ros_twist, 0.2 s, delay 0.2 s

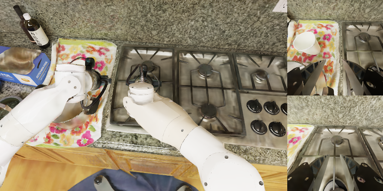R 710 24 96, 77 5 -64, 7 -100 1, 31. L 657 214 130, 60 4 -80, 7 -100 0, 46. Camera 228 -34 773, 50 6 -86, 12 -99 -1

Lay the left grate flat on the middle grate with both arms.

right_twist: {linear: {x: 0.073, y: -0.094, z: -0.049}, angular: {x: 0.00, y: -0.06, z: -0.01}}
right_gripper: {position: 0.030}
left_twist: {linear: {x: 0.018, y: -0.072, z: -0.087}, angular: {x: 0.00, y: 0.00, z: 0.00}}
left_gripper: {position: 0.036}
